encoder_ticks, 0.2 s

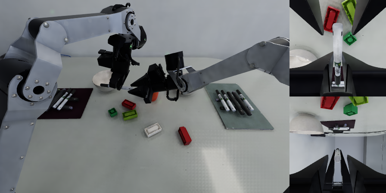R joints 27 118 68 19 -49 -25, 386 52 145, 16 93 -34, -99 17 -1, 38. L joints -30 134 129 -88 -11 -111, 395 105 144, 4 21 -98, -99 17 0, 13. Camera 30 -1 463, 70 0 -71, 1 -100 0
2355,3390,2819,2266,1491,1760,38,1712,3575,3511,1042,1920,789,13

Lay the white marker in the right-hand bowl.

2360,3397,2828,2263,1491,1761,38,1706,3582,3527,1033,1923,776,0
